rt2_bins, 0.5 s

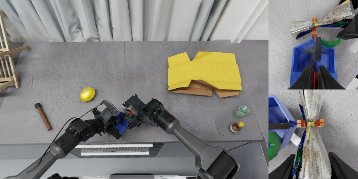R 284 -34 77, 23 18 -96, 68 -73 2, 43. L 257 68 104, 41 -44 -80, -72 -69 1, 9. Camera 6 -14 864, 47 0 -88, 0 -100 0

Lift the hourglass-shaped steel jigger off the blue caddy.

0 107 110 194 162 90 125 171 127 127 129 127 128 127 249
